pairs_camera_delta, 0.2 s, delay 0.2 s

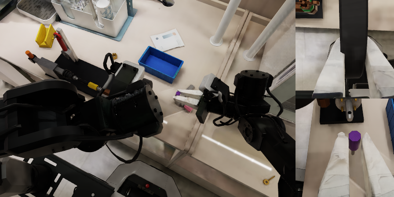R 90 -10 577, -80 -23 55, 47 -81 35, 12. L -38 25 461, 22 -9 97, 91 37 -17, 22. Camera 695, 0 -39 -92

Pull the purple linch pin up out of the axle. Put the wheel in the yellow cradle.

R: position x=-54 y=-23 z=+20 rotation rx=-0.2 ry=+0.2 rz=-0.7 grip=-12 | L: position x=-86 y=-32 z=-34 rotation rx=+0.8 ry=-1.0 rz=-4.0 grip=-22
